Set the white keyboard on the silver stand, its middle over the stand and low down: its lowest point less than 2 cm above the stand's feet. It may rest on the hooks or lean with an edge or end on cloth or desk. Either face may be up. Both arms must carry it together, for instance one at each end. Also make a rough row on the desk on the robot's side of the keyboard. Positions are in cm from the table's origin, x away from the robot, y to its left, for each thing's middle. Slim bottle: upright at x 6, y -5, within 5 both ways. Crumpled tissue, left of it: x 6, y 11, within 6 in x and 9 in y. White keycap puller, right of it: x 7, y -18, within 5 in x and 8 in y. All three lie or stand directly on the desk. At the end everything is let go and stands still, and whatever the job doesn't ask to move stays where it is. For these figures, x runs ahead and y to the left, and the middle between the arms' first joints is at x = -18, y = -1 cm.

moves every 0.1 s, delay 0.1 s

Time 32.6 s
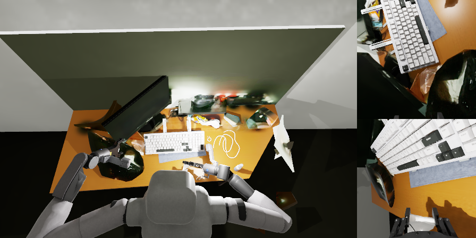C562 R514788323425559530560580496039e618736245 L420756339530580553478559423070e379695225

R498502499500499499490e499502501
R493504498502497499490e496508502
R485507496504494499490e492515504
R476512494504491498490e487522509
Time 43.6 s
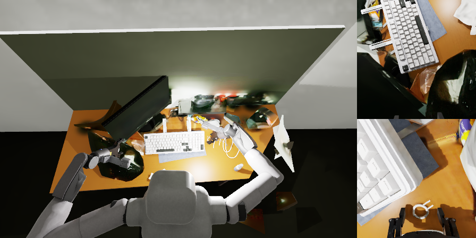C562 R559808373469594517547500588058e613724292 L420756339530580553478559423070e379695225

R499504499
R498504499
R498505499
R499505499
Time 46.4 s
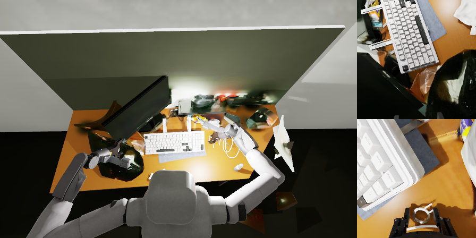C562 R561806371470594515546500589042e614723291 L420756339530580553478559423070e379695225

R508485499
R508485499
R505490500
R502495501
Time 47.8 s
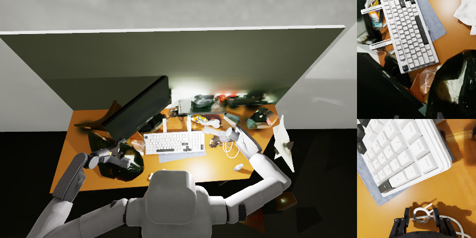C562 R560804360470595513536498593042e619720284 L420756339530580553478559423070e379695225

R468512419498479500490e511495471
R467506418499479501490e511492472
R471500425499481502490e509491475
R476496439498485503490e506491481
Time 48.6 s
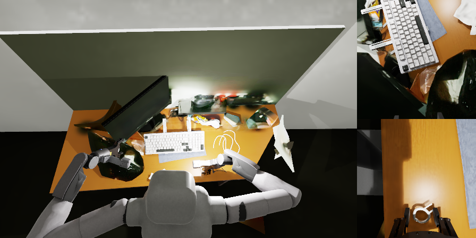C562 R543806317466594499496500600042e625716270 L420756339530580553478559423070e379695225

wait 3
R499502499
R499503499
R499504500
R500505500
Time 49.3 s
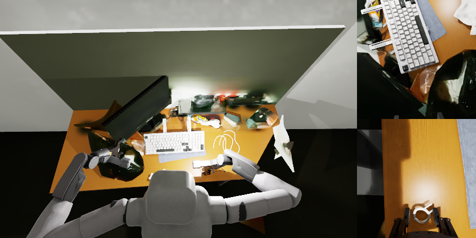C562 R543806316466594499496500600042e625716270 L420756339530580553478559423070e379695225

R500504500
R500504500
R500504500
R500505500
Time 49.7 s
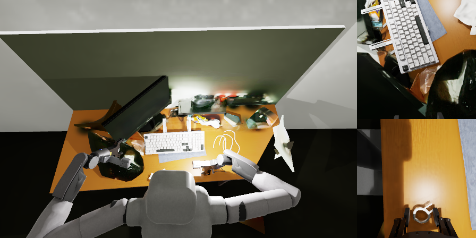C562 R543808316466594499496500600042e625717270 L420756339530580553478559423070e379695225

R500504500
R500504500
R500504500
R500505500
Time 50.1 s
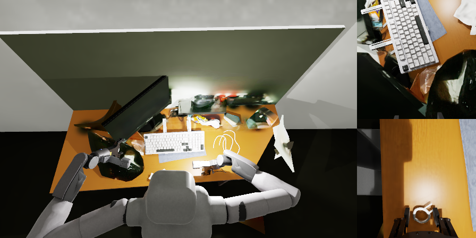C562 R543809316466594499496500600042e624717270 L420756339530580553478559423070e379695225

R500504500
R500502500
hold
hold
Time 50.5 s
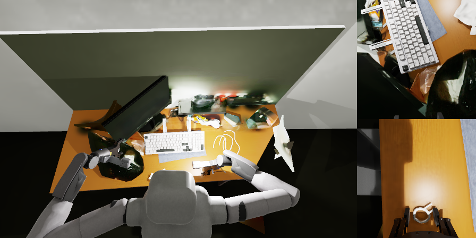C562 R543810316466594499496500600042e624717270 L420756339530580553478559423070e379695225

hold
R500501500500500500518
R500501500500500500518
R500501500500500500513
hold
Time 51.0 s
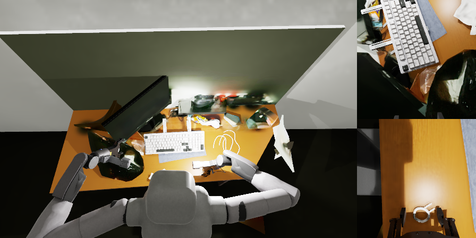C562 R543810316466594499496500600057e624718270 L420756339530580553478559423070e379695225

hold
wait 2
R500494500
R500488500
R500483501
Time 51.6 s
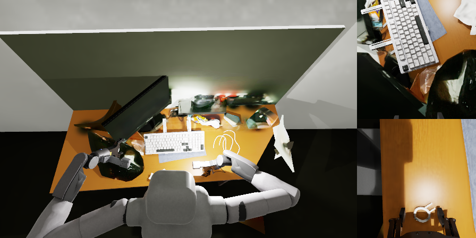C562 R543809316466594499496500600058e624717270 L420756339530580553478559423070e379695225

R500483502
R500487502
R500486501
R500484500
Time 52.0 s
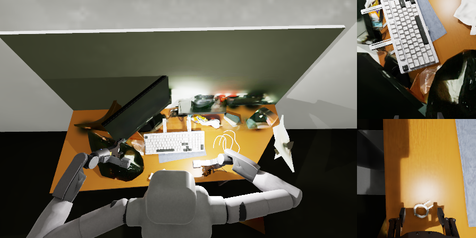C562 R543804316466594499496500600058e625715269 L420756339530580553478559423070e379695225

R500483501
R500483502
R500487502
R500493502
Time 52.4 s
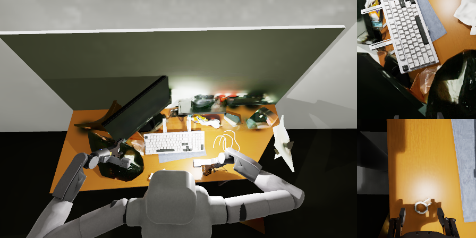C562 R543798316466594499496500600058e626713269 L420756339530580553478559423070e379695225

R500497500
R500498500
R500498500
R500498500
R500498500
R500498500
hold
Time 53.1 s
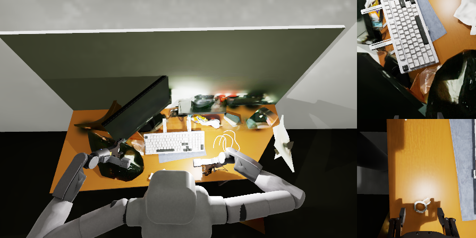C562 R543797316466594499496500600058e626712268 L420756339530580553478559423070e379695225

R505499501499500501500e501497498
R517499502497501501500e502490493
R536499506496504500500e504481486
R553496508496507501500e505474478
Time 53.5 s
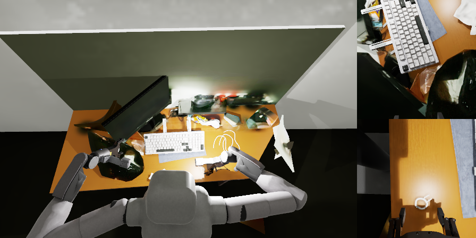C562 R547796316464593496496503600058e626709266 L420756339530580553478559423070e379695225

R566489510497509502500e504469471
R576482509498511502500e501468466
R580475507500512504500e498469462
R579470503503512504500e495471461
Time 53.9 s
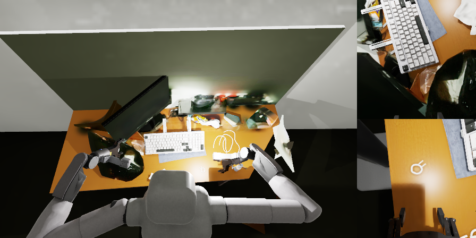C562 R572791319459591496507508599058e628698255 L420756339530580553478559423070e379695225

R575468499505512504500e492475462
R564469495506510503500e491481466
R551475494506508501500e492487473
R531484496504506501500e495493483
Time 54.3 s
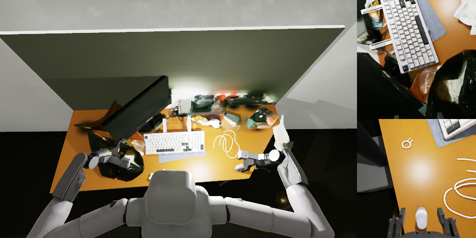C562 R598778319453588508520502598058e626689241 L420756339530580553478559423070e379695225

R514494498501503500500e498498493
R504499499
hold
hold
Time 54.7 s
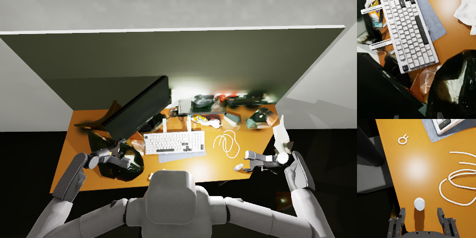C562 R604775318453588511523500597058e625688238 L420756339530580553478559423070e379695225

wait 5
R497516502e502504506
R490545503e506511516
R486552500e507513519
R489530496e504507511
R496508498
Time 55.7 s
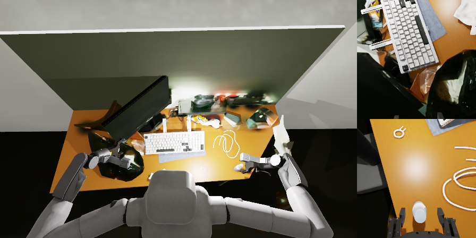C562 R601789319454588511524500597058e626691242 L420756339530580553478559423070e379695225

hold
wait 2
R499500500501500501492
R499500500501500501492
R501500499500500500484
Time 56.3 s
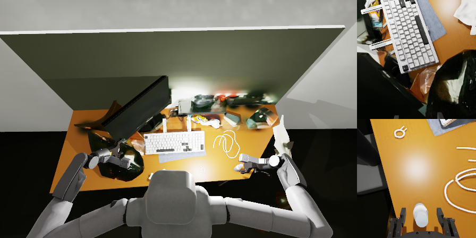C562 R600790319453587512523500597053e626691243 L420756339530580553478559423070e379695225

R501500500499500500484
R501500500500500500484
R500500501500500500484
R500500500500500500484
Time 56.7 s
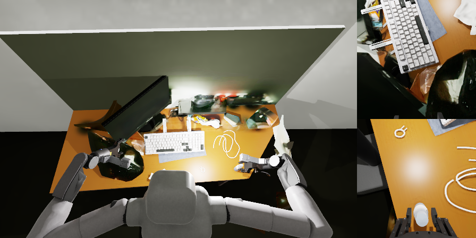C562 R600790319453587511523500597032e626691243 L420756339530580553478559423070e379695225

R500500500500500500484
R500500500500500500484
R500500500500500500492
R500500500500500500492
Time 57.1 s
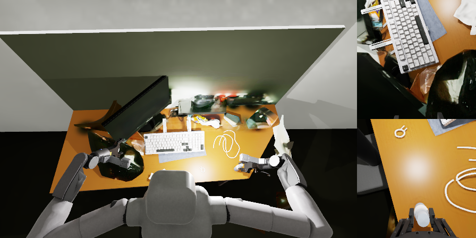C562 R600790319453587511523500597026e626691243 L420756339530580553478559423070e379695225

R500494500500500500492
R500488500
R499483502
R499483502
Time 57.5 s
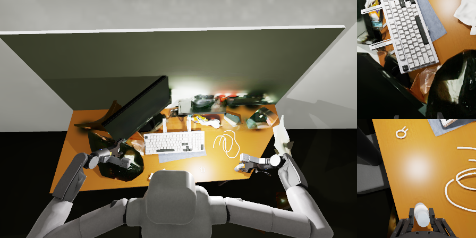C562 R601788318453588511523501597026e626690242 L420756339530580553478559423070e379695225

R499487502
R500487501
R499485501
R499483502
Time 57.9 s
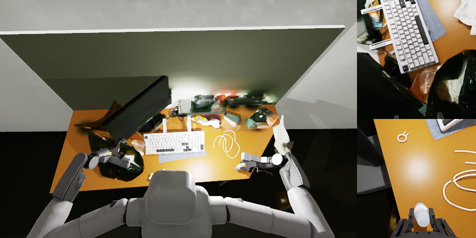C562 R601783319453588511523501597026e626689240 L420756339530580553478559423070e379695225

R499483502
R499487502
R499493501
R499497501e499495500
